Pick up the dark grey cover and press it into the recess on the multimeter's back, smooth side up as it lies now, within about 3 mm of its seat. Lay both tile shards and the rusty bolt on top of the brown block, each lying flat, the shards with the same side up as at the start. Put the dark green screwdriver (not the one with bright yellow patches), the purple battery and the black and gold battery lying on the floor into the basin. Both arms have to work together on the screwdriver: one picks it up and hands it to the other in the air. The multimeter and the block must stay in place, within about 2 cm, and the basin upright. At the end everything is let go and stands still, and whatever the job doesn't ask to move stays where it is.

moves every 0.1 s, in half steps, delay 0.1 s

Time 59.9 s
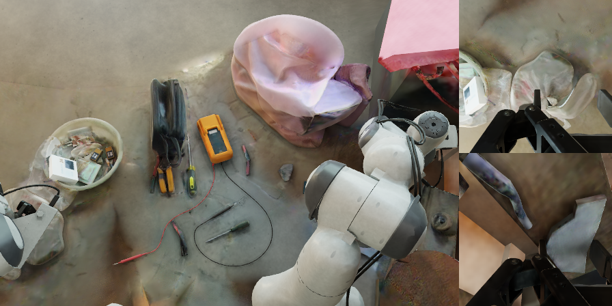C566 R652796381528593523436500577050e565675299 L378746301490599505458500409062e453680199

R497498506500498500515
R497498506500498500515
R499496506500498500508
R499492504
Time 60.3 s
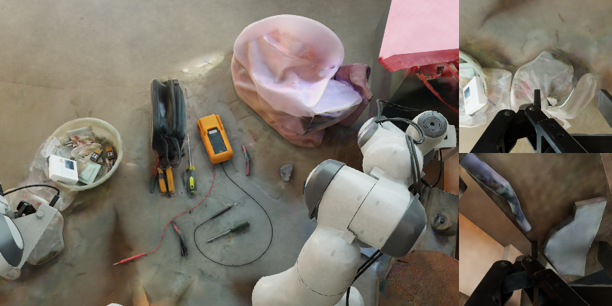C566 R652797382528593523436501576065e565675300 L378746301490599505458500409062e453680199

R500490502
R498492498
R498494498
R497494495
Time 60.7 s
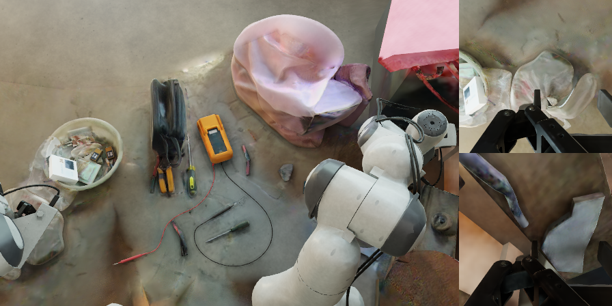C566 R652796383528593523435500576065e565675300 L378746301490599505458500409062e453680199

R497496495
R496496497
R496496497
R494496497
R495498495
R495500495
R495502495
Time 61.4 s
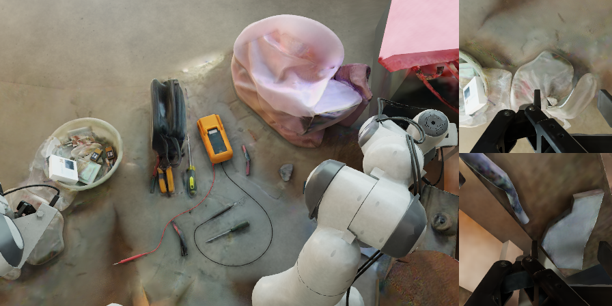C566 R652795383528593524435500576065e565675300 L378746301490599505458500409062e453680199

R495504495
R497502495
R496502497
R498500498
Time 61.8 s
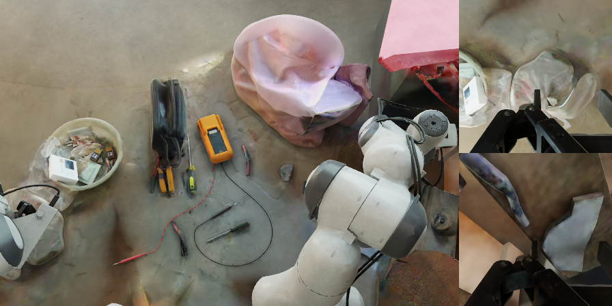C566 R652796382527593523435500576065e565675299 L378746301490599505458500409062e453680199

hold
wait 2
R489476496500502500500
R478450490500506502500
R451452480499514506500
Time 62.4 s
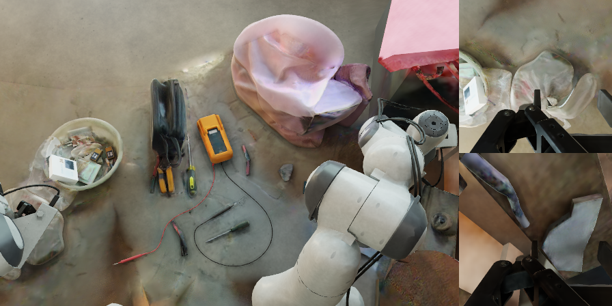C566 R651794382527594523435500576065e564673297 L378746301490599505458500409062e453680199

R423460475500524510500
R404476469502530513500
R423490475502524511500
R423498475500526510500
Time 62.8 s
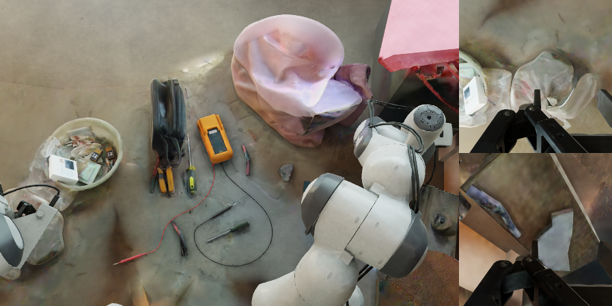C566 R640789379524595520444497583065e561670289 L378746301490599505458500409062e453680199

R424504473500530512500
R416506471500534512500
R433502479500526510500
R431504478500526510500
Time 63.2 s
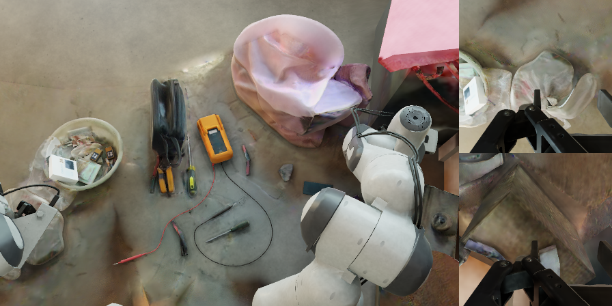C566 R628791375520597516455495589065e561667282 L378746301490599505458500409062e453680199

R427506476500528512500
R418510474498532512500
R432506481498526510500
R430510482498526510500
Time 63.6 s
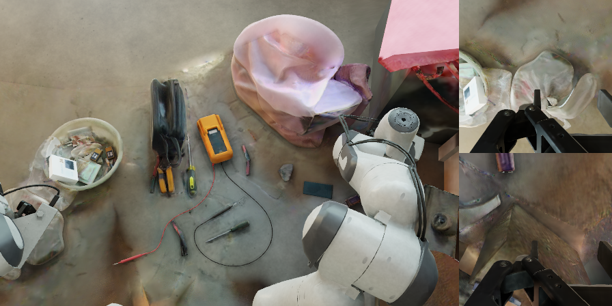C566 R617793371515598512466493594065e561666276 L378746301490599505458500409062e453680199

R428514482498528512500
R419518478496532511500
R434514483496526509500
R434518485497528507500
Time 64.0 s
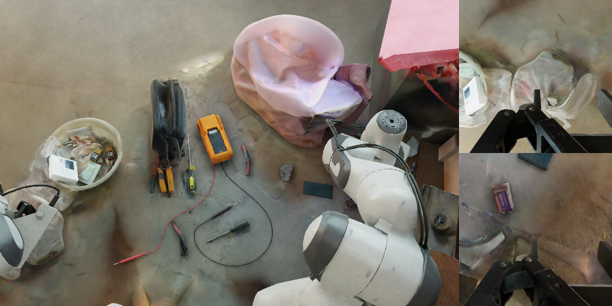C566 R606796367509599508478494597065e561666273 L378746301490599505458500409062e453680199

R432524483497532507500
R423532479496536509500
R438526486497530507500
R436530485497530507500
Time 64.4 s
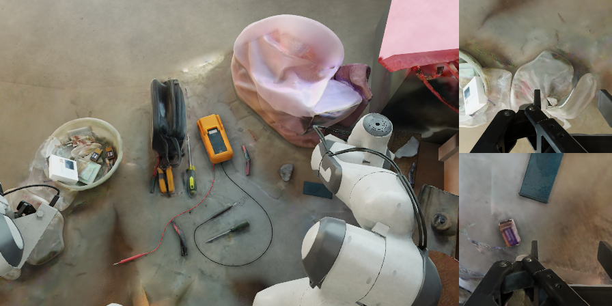C566 R595800364505600505490496599065e560665272 L378746301490599505458500409062e453680199

R439532488497532507500
R439534488497532506500
R447532492497530506500
R462524497500524502500
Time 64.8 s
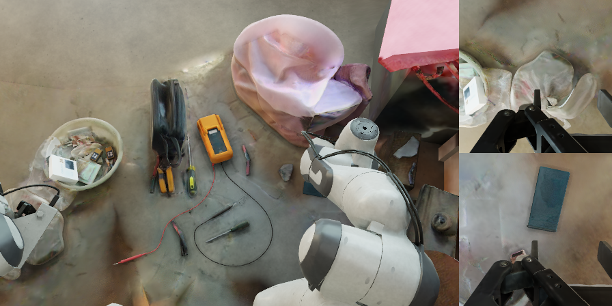C566 R586805360502600501502499600065e559665272 L378746301490599505458500409062e453680199

R473522503502522500500
R478522506502520500500
R480520506502520500500
R484520507500518498500
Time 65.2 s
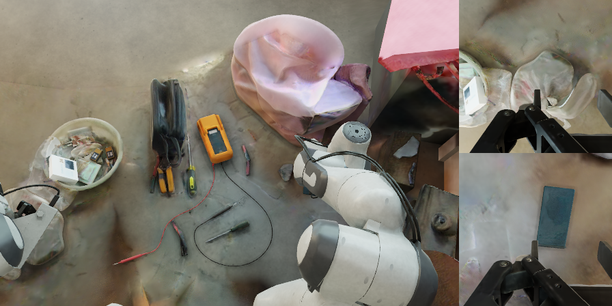C566 R581807359500600500509500600065e559665272 L378746301490599505458500409062e453680199

R486520509500516498500
R488520512500516498500
R489520512500516498500
R491520513501516496500
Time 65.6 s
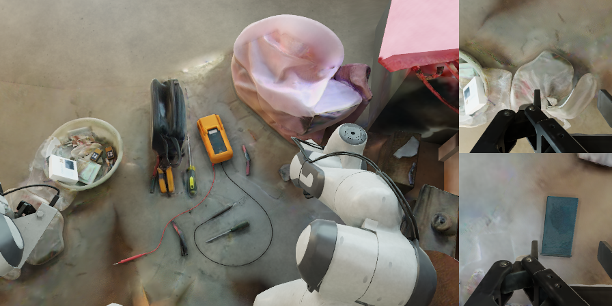C566 R579809358499600499513501599065e558665273 L378746301490599505458500409062e453680199

R495516513503512496500
R499514514503510496500
R501512515503510496500
R503510515503508496500
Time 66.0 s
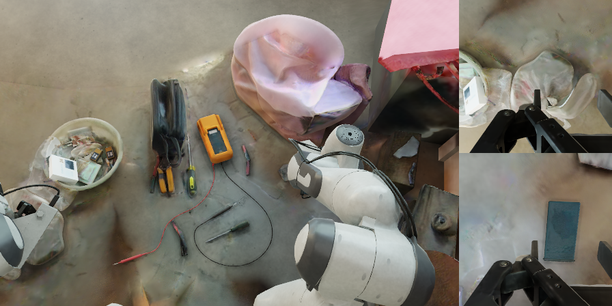C566 R578810357499600499515502599065e558665274 L378746301490599505458500409062e453680199

R505510515503508496500
R505508515503508496500
R504508513501506496500
R502506511
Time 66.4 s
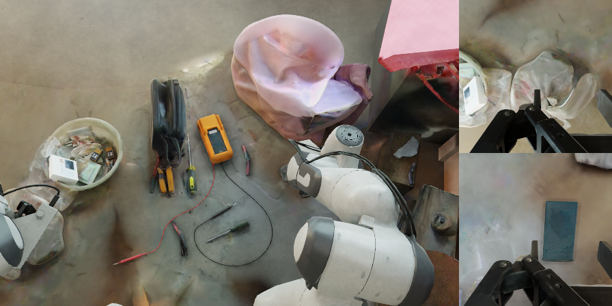C566 R578810358500600500517500599065e558665275 L378746301490599505458500409062e453680199

R502504509
R505500507
R505496505
R503496505
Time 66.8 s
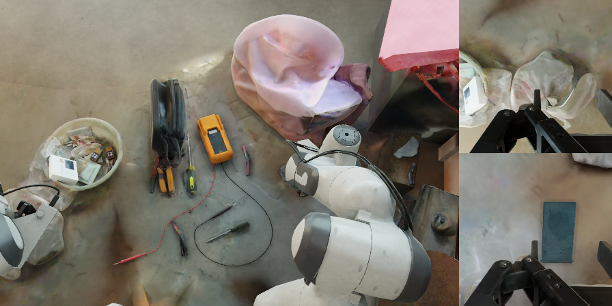C566 R578811359501600500518500598065e557666276 L378746301490599505458500409062e453680199

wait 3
R499500496
R499500496
R499500496
R499500496
hold
hold
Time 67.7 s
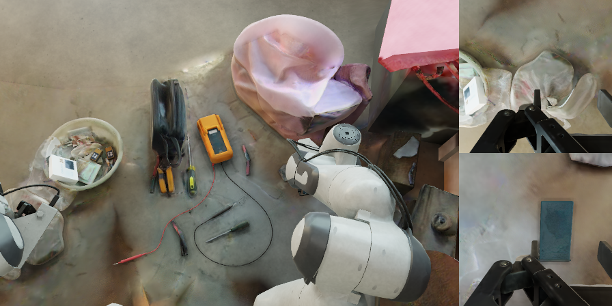C566 R578811359501600500518500598065e557666276 L378746301490599505458500409062e453680199

hold
hold
hold
R500520498502500500489
R501544496502500500489
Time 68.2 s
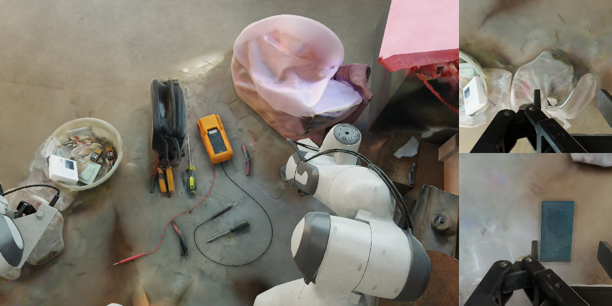C566 R578811359501600499518501598063e557666278 L378746301490599505458500409062e453680199

R501564496502500500491
R503574494
R505572497
R507558497501496496500
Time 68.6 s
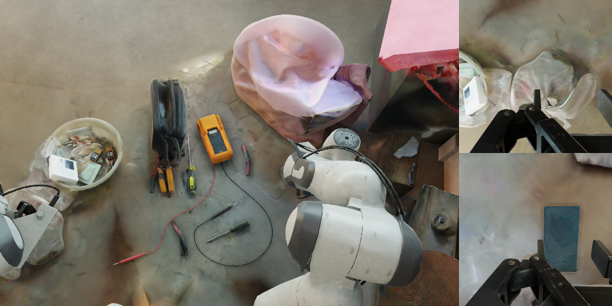C566 R577819358499600499520501598054e555667284 L378746301490599505458500409062e453680199

R506546499501496496500
R507536503503496496500
R507530507505496497500
R509526508505496497500
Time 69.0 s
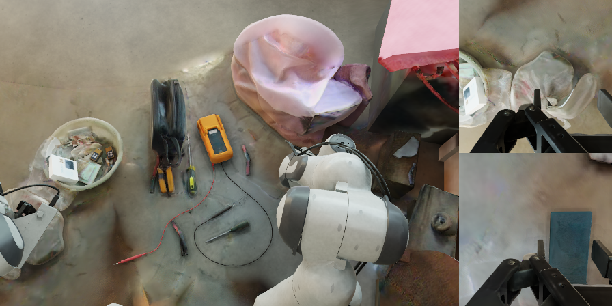C566 R577825357499600498519502598054e552669291 L378746301490599505458500409062e453680199

R511524506
R513520507
R515518507
R517516507
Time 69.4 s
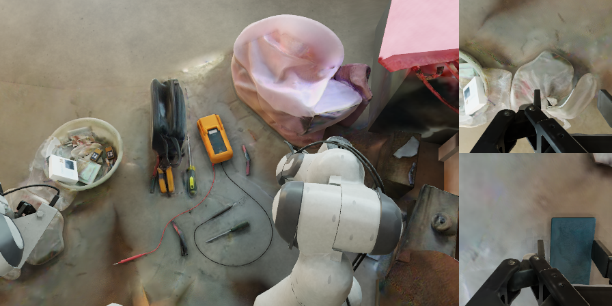C566 R576828357499600499519502598054e551671294 L378746301490599505458500409062e453680199

R515512507
R515510507
R515508507
R515506507
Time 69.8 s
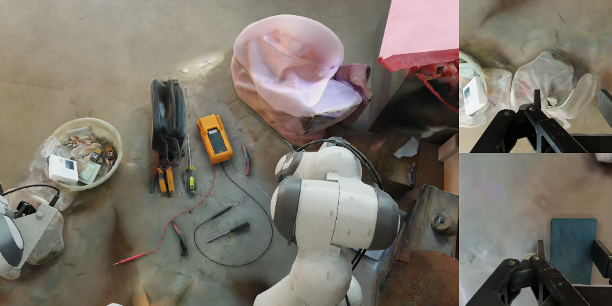C566 R576829357499600498519502598054e550671296 L378746301490599505458500409062e453680199

R515504505
R513504505
R511504504
R506502501
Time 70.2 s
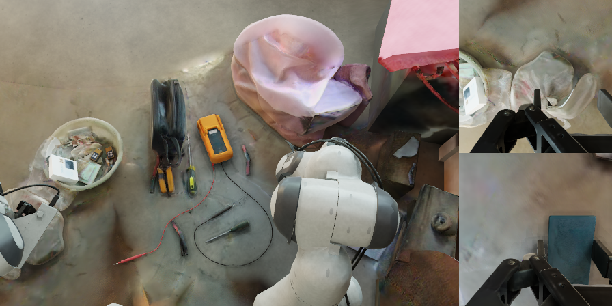C566 R578829358500600500518500598054e550672297 L378746301490599505458500409062e453680199

hold
hold
hold
hold
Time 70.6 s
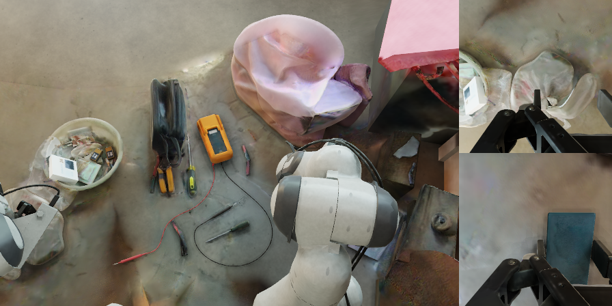C566 R578829358500600500518500598054e550672297 L378746301490599505458500409062e453680199

hold
R500498500500500500492
R500498500500500500492
R500498500500500500483
R500498500500500500489
R500500500500500500491
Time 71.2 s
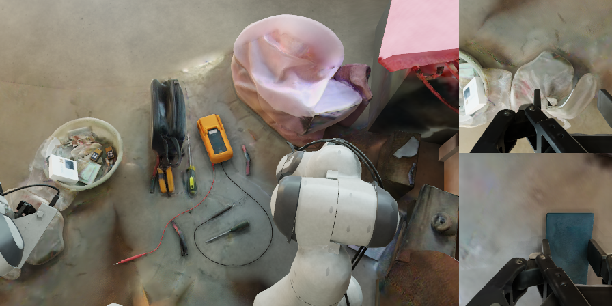C566 R578829358500600500518500598042e550672297 L378746301490599505458500409062e453680199

R500500498498500500493
R500500498498500500493
R500500498498500500493
hold
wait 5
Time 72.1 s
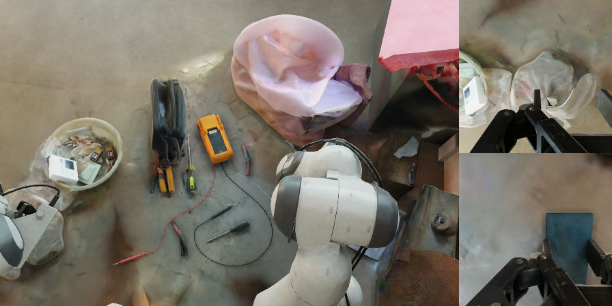C566 R578829358501600500517500598042e550672297 L378746301490599505458500409062e453680199

hold
hold
hold
hold
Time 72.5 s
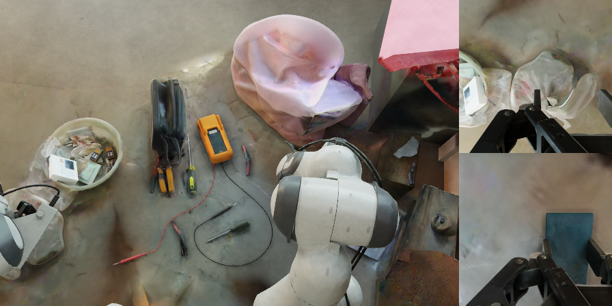C566 R578829358501600499518501598042e550672297 L378746301490599505458500409062e453680199

hold
hold
hold
R500470500500500500490
R500442500
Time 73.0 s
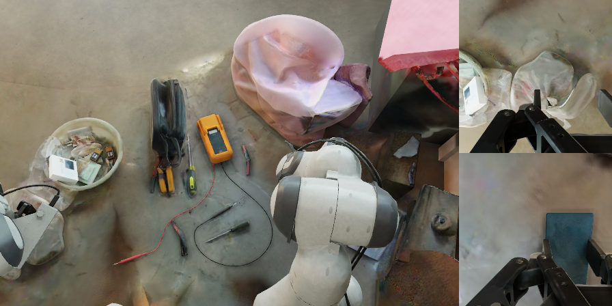C566 R578829358501600499518501598042e551671295 L378746301490599505458500409062e453680199

R476428510502484502490
R450420517503470505490
R429440521505456505490
R422460522503450505490
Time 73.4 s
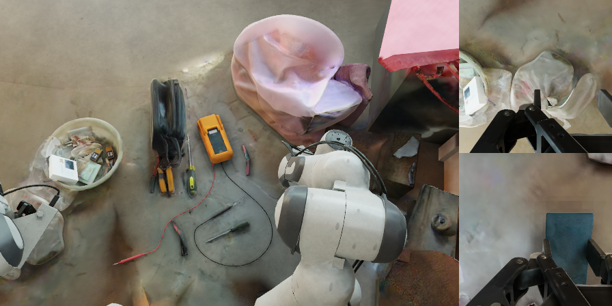C566 R575820361503600498506502600042e552669290 L378746301490599505458500409062e453680199

R422480522503446505490
R423492520502442502490
R426494524500442502490
R428492527500440502490
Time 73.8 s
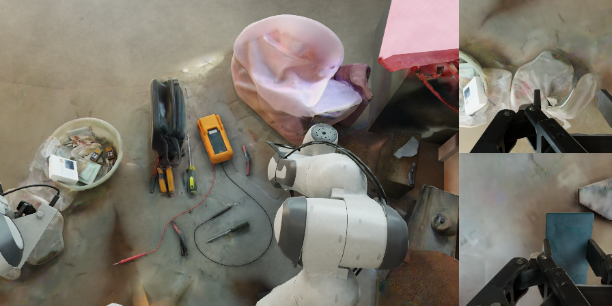C566 R564818364502600499480501598042e551668287 L378746301490599505458500409062e453680199

R429490531500440502490
R431490531500440502490
R432490534498440502490
R430490535498440502490
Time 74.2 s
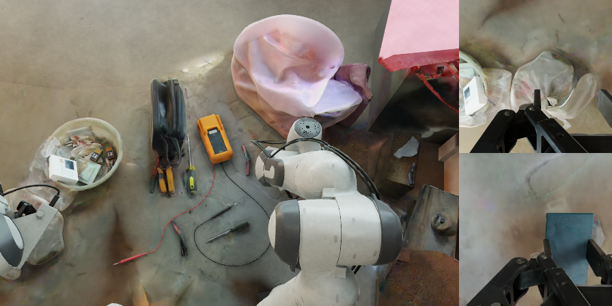C566 R554816368502600500454501589042e548668287 L378746301490599505458500409062e453680199

R430490537498440502490
R430488537498440502490
R428486537497440504490
R427484539497440504490
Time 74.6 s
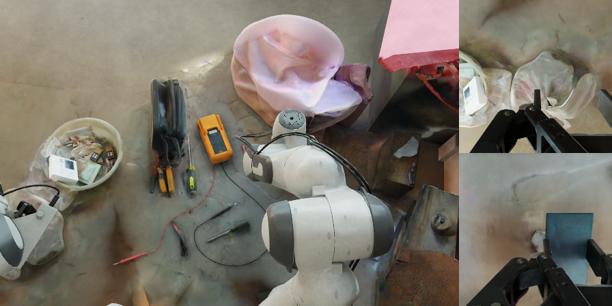C566 R544814373502600499430502572042e545669289 L378746301490599505458500409062e453680199

R423482540497440504490
R418482543497440506490
R414480544497440506490
R410480546497440506490
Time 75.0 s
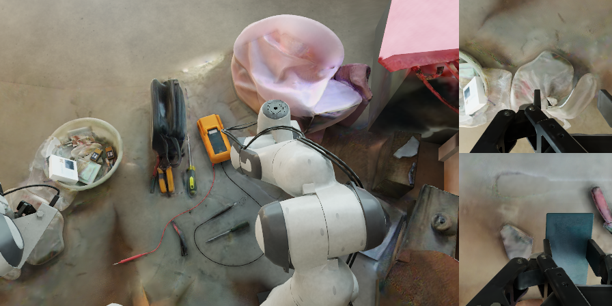C566 R534811378503600498413503549042e542669290 L378746301490599505458500409062e453680199

R407480547495442505490
R403480548495442505490
R426488536495458505490
R425490538497458507490
